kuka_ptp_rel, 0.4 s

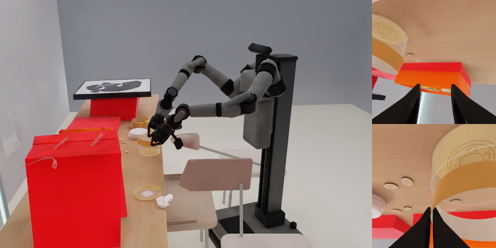R joints 49 168 68 -101 5 -6 -51, 568 -129 79, 43 -19 -88, 40 92 -1, 2. L joints -58 30 -48 -72 -121 -44 19, 599 94 132, 44 -51 -74, 62 77 -16, 35. Camera 992 1643 804, -32 -88 -34, -94 34 0

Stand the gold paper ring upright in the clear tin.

R: PTP_REL {A1 0.76, A2 0.08, A3 0.76, A4 0.24, A5 0.97, A6 0.38, A7 -0.64}
R: GRIP(1.1)
L: GRIP(36.2)
